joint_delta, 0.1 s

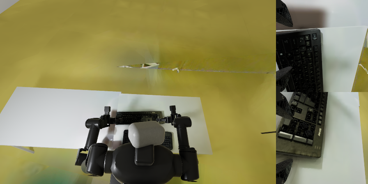R joints -14 -15 4 -93 -7 70 36, 487 -188 40, 39 48 -79, 34 -87 -36, 92. L joints -4 25 0 -100 46 67 -1, 461 220 40, 49 -39 -78, -15 -92 37, 92. Camera -111 40 1378, 56 0 -83, 4 -100 3

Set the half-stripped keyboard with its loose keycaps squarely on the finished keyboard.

R486511511551506467495500 L482495471546478467485500
